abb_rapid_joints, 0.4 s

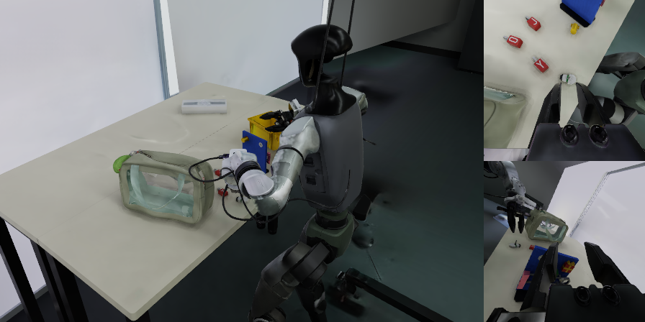R joints -23 -64 49 9 38 -64 26, 244 -85 157, 34 92 18, 78 -38 50, 38. L joints 17 72 12 -48 -45 49 -33, 171 141 61, 29 -55 -78, -85 -53 5, 20. Camera -434 949 760, 51 -69 -52, -80 -60 0
T_ROB_R: MoveAbsJ [-23.0,-63.8,48.7,9.1,38.1,-64.1,26.1], vmax, fine, tool0;
T_ROB_R: g_MoveTo 38.4;
T_ROB_L: MoveAbsJ [16.9,71.8,11.9,-48.3,-45.2,49.2,-32.8], vmax, fine, tool0;
T_ROB_L: g_MoveTo 20.2;

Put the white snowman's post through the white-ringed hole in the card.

T_ROB_R: g_MoveTo 37.5;
T_ROB_L: MoveAbsJ [20.9,72.9,13.5,-48.2,-41.8,46.7,-32.9], vmax, fine, tool0;
T_ROB_L: g_MoveTo 21.1;
